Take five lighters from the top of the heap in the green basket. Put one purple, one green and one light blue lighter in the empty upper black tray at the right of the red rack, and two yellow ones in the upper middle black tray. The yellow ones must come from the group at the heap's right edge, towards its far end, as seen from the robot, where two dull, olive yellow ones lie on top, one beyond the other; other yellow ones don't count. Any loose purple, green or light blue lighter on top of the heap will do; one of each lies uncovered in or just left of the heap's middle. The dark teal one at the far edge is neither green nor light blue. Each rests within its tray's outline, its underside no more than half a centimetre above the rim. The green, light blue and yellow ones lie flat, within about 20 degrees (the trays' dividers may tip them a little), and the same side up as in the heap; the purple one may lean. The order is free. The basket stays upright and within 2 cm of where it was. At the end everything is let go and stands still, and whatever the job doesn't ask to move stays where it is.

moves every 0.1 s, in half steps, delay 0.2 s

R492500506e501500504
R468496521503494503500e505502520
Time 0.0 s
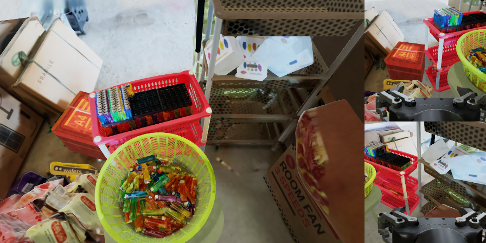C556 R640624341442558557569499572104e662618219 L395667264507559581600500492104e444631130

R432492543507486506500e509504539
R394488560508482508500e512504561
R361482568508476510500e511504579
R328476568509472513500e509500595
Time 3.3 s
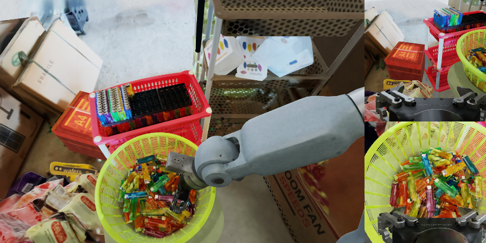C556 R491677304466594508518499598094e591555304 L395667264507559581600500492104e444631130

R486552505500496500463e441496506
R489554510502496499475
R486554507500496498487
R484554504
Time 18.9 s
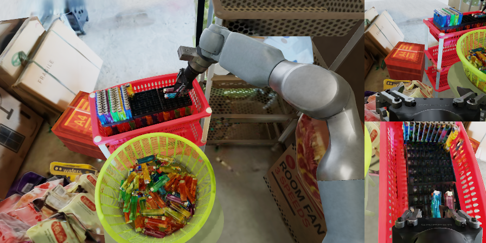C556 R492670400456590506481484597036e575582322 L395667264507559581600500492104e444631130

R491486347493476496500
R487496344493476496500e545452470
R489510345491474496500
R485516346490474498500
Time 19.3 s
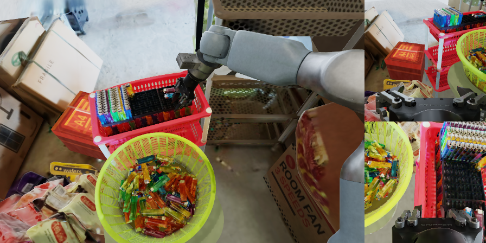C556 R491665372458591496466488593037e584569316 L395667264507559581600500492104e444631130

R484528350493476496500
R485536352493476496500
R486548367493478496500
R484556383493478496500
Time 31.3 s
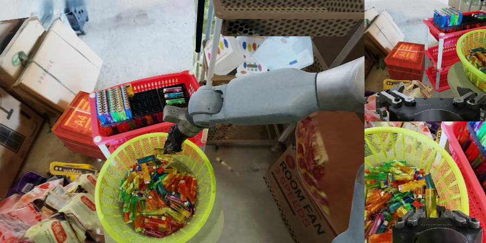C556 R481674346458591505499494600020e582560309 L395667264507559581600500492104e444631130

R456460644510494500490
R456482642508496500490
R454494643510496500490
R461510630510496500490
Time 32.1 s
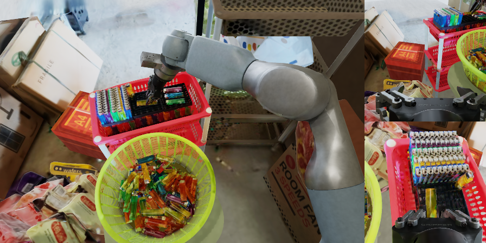C556 R464671393457590510489484598020e555581318 L395667264507559581600500492104e444631130

R493538537504498501490
R503530521
R500522508
R501510504
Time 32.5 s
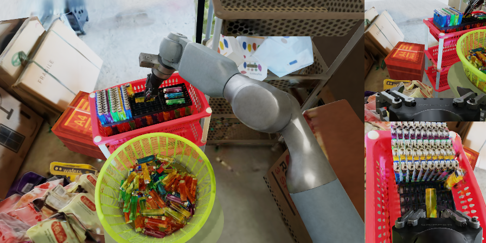C556 R461679400456589510488483598021e549594321 L395667264507559581600500492104e444631130

R501502504
hold
hold
hold
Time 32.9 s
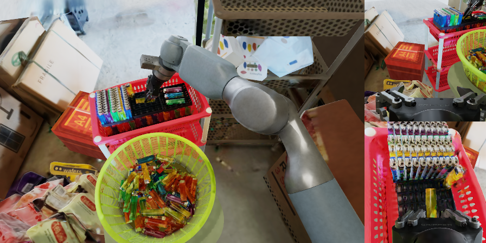C556 R461679401456589511488482598021e549597322 L395667264507559581600500492104e444631130

hold
hold
hold
hold
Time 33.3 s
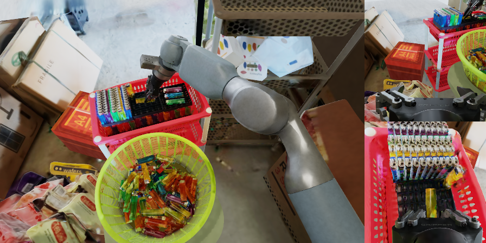C556 R461680401456589511488482598021e549597322 L395667264507559581600500492104e444631130

R500500500500500498514
R500500500500500498511
R499498498500500502508
hold
hold
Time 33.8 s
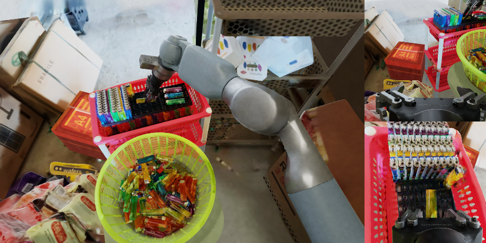C556 R461680401457589511487482598030e549597322 L395667264507559581600500492104e444631130

hold
hold
R505484497
R510470494500504500500
R524448469498510500507
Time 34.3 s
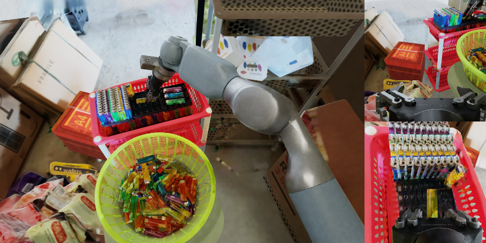C556 R461679400457589511487482598030e552594322 L395667264507559581600500492104e444631130

R535436441496514501507
R548446401494514500505
R555466369492516500500
R558490350492514500500
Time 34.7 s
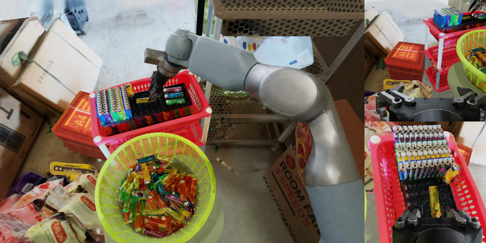C556 R469667393457589516500482598037e566580320 L395667264507559581600500492104e444631130

R557506345492514498500
R555526347490514498500e569436453
R552536350492514498500e548438450
R554554373495514497500
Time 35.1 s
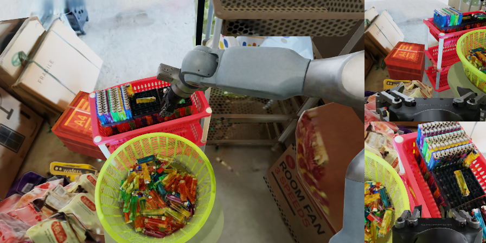C556 R480665369458589517512487598037e586568314 L395667264507559581600500492104e444631130

R545566386492514498500
R529572417492512498500e483480487
R514570444494508499500e456478493
R510552478499506496500
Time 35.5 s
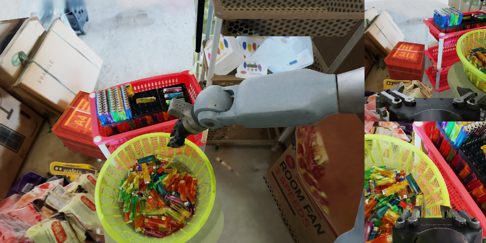C556 R488677344460590518525492597037e592561309 L395667264507559581600500492104e444631130

R504538491499506498500
R500520498
R503510497e490496500
R502504499e491494496
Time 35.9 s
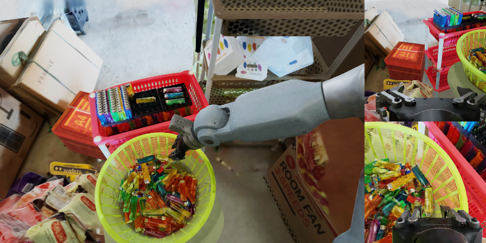C556 R489685342462590519528492596037e587559308 L395667264507559581600500492104e444631130

hold
hold
hold
hold
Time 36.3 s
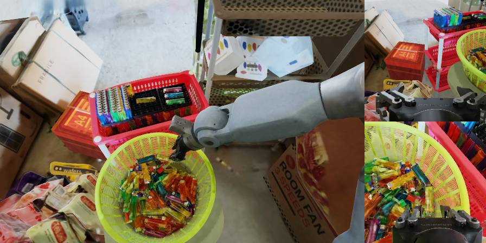C556 R489685342462590519529492595037e586559309 L395667264507559581600500492104e444631130

R496510501
R491518502
R484536506
R479550509
R479552509
R483546510500502500500
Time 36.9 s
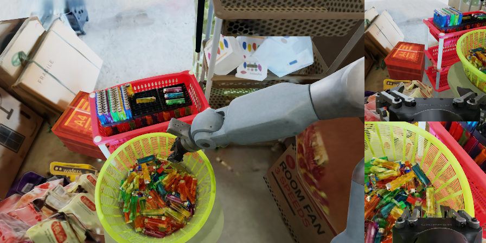C556 R487690342462590519529492595037e583562311 L395667264507559581600500492104e444631130

R487536511
R490530508
R492520508e500528516
R494514507e509526515
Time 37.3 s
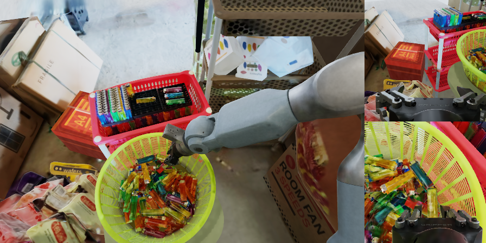C556 R483699343462590519530493595037e577568315 L395667264507559581600500492104e444631130

R495506503500502500474
R498500501500500500474
R500498502500500500482
R500500502500500500491
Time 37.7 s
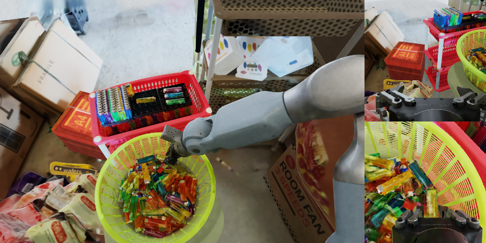C556 R482701344462591519530492595025e577571317 L395667264507559581600500492104e444631130

R500500502500500500491
R500500502500500500491
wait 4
R500484500502498500490
R500468498502496500490
R497434497500492500490
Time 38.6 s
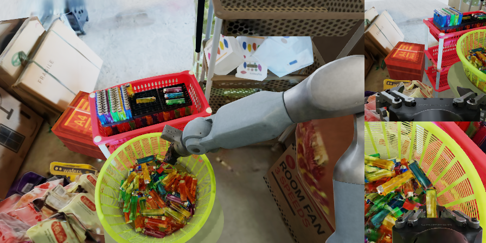C556 R483700344462591519530492595020e578570316 L395667264507559581600500492104e444631130

R492412498500488500490
R484384516502484500490
R481372528502484500490
R469376565505484503490e485446459
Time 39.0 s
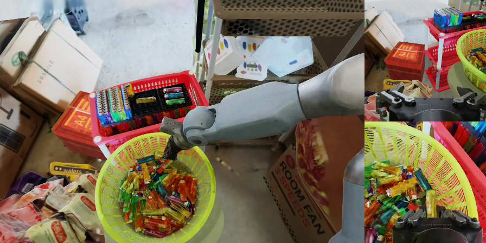C556 R482685343462591514520494598020e580563311 L395667264507559581600500492104e444631130

R465390584503484503490e462460470
R463424614504486501490
R459450632504486501490
R458490634504488501490
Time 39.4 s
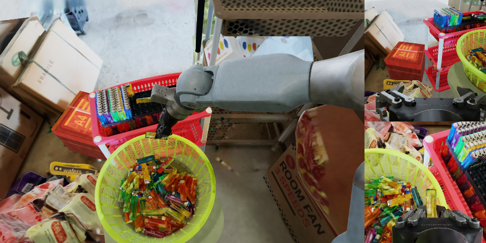C556 R475665353459591509508494599020e577557307 L395667264507559581600500492104e444631130

R459512630504488501490
R468532612502488500490
R473540600501490502490
R481548578502492500490
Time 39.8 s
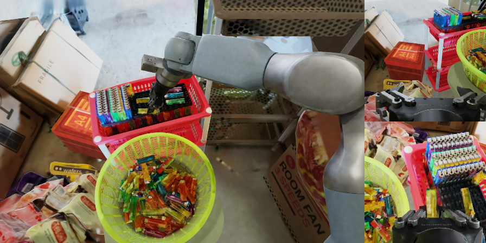C556 R467664377458591505496493600020e563568313 L395667264507559581600500492104e444631130

R485552562504494501490
R488546538502494500490e478576521
R496542526500496500490e489564518
R491524512
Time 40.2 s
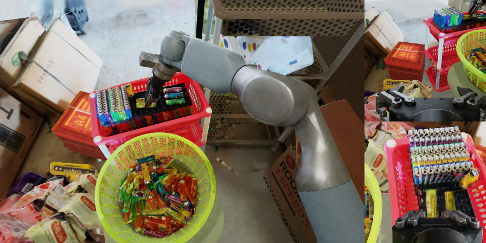C556 R464676391459591503488492599020e551586319 L395667264507559581600500492104e444631130

R496518507502498500490
R498508501
hold
hold
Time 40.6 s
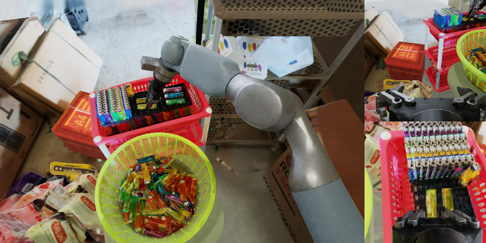C556 R463680392458591502488492599020e550593321 L395667264507559581600500492104e444631130

hold
R500500500500498500514
R500500500500500500511
R500500500500500500508
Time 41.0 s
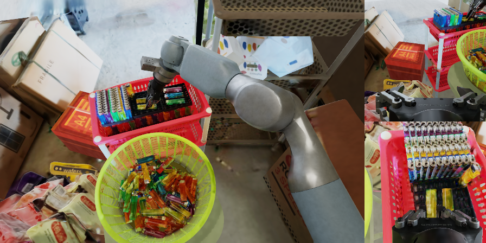C556 R463680392458591502487492599022e550593321 L395667264507559581600500492104e444631130

hold
hold
hold
hold
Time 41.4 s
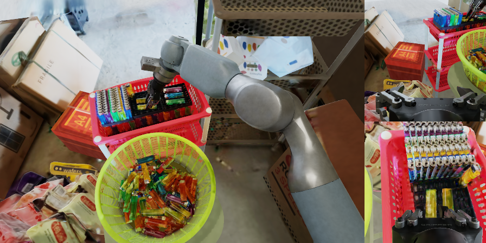C556 R463680392458591502487492599030e551592321 L395667264507559581600500492104e444631130

R504486499
R508472500
R522444495500500500507
R535424490500500500507
R543424484500500500505e565440496
R542436480e567448494
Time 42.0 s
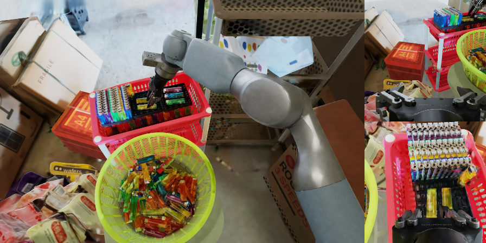C556 R467670392458591502487492599036e555586321 L395667264507559581600500492104e444631130

R525458475
R517476482
R509490490
R503498497
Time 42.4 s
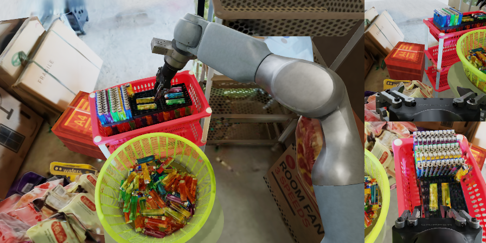C556 R474661389458591502487492599037e564578320 L395667264507559581600500492104e444631130

hold
hold
hold
hold
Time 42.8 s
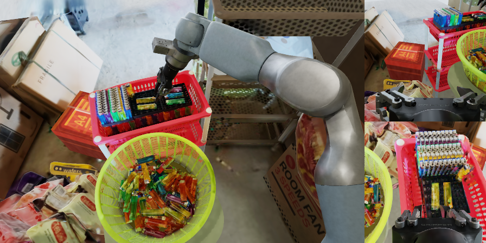C556 R474660388458591501487493599037e565577319 L395667264507559581600500492104e444631130

hold
hold
hold
hold
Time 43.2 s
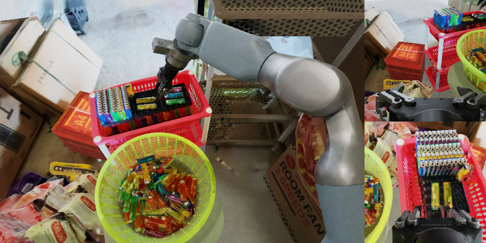C556 R474660388458591501487493599037e565577319 L395667264507559581600500492104e444631130

hold
hold
hold
hold
